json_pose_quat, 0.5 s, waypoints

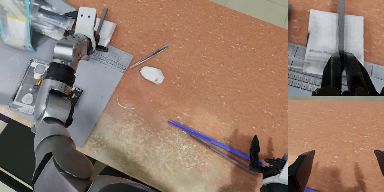R 297 -205 89, 90 27 -35, 27 -96 -4, 81. L 358 360 32, 63 18 -76, 28 -96 1, 7. Camera 65 27 731, 27 15 -95, 49 -87 0
{"right": {"position": [0.297, -0.205, 0.089], "rotation": [0.096, -0.816, -0.101, -0.561], "gripper": 0.081}, "left": {"position": [0.358, 0.360, 0.032], "rotation": [0.044, -0.927, -0.135, -0.347], "gripper": 0.007}}

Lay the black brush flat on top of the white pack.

{"right": {"rotation": [0.097, -0.816, -0.101, -0.561]}, "left": {"position": [0.367, 0.362, 0.031], "rotation": [0.046, -0.928, -0.133, -0.346], "gripper": 0.000}}
